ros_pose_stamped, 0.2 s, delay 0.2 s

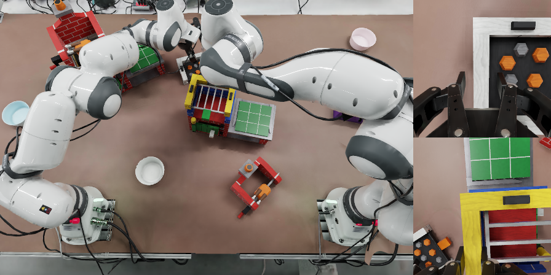R 436 6 253, 1 0 -100, -98 21 -1, 23. L 707 102 38, 8 -24 -97, -95 -31 0, 48. Camera -68 31 1063, 32 0 -95, 1 -100 0
right_pose: {position: {x: 0.4361, y: 0.0061, z: 0.2532}, orientation: {x: -0.630, y: 0.776, z: -0.004, w: 0.003}}
right_gripper: {position: 0.0229}
left_pose: {position: {x: 0.7065, y: 0.1023, z: 0.0384}, orientation: {x: 0.804, y: -0.581, z: 0.103, w: 0.074}}
left_gripper: {position: 0.0482}

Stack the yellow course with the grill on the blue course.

right_pose: {position: {x: 0.4335, y: 0.0016, z: 0.2486}, orientation: {x: -0.631, y: 0.776, z: -0.004, w: -0.001}}
right_gripper: {position: 0.0001}
left_pose: {position: {x: 0.7065, y: 0.1023, z: 0.0384}, orientation: {x: 0.804, y: -0.581, z: 0.104, w: 0.074}}
